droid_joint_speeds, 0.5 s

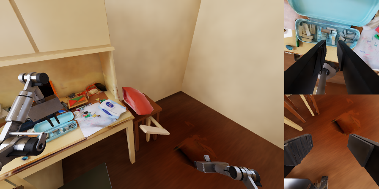R joints 118 -91 -59 -79 10 53 -9, 615 -399 -186, 51 1 -86, 0 -100 -1, 72. L joints 1 68 -105 -55 -3 121 -48, 723 520 99, 1 0 -100, 74 -67 1, 22. Base. Camera 252 -2 627, 82 0 -57, 0 -100 0

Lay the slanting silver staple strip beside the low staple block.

[0.00, 0.00, 0.00, 0.00, 0.00, 0.00, 0.00, 0.00, 0.02, 0.01, -0.01, 0.05, 0.00, -0.05, 0.00, 0.68, 0.000, 0.000, -0.002]
